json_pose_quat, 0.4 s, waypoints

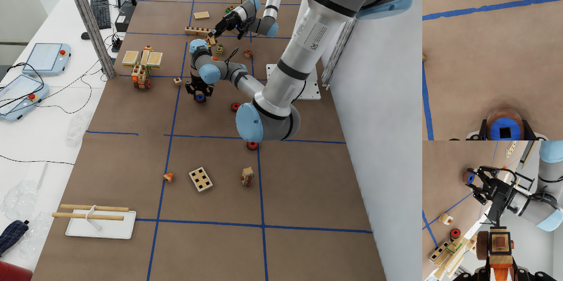R 440 -41 235, 71 68 -16, -25 46 85, 31. L 480 173 22, 0 0 -100, -99 16 0, 52. Camera 385 1124 1007, 2 -57 -82, -100 -4 0
{"right": {"position": [0.440, -0.041, 0.235], "rotation": [0.403, 0.106, 0.753, 0.509], "gripper": 0.031}, "left": {"position": [0.480, 0.173, 0.022], "rotation": [0.001, 0.650, -0.760, -0.001], "gripper": 0.052}}

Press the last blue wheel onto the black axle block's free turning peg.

{"right": {"gripper": 0.000}, "left": {"position": [0.473, 0.148, 0.140], "rotation": [0.066, 0.796, -0.602, 0.006], "gripper": 0.012}}
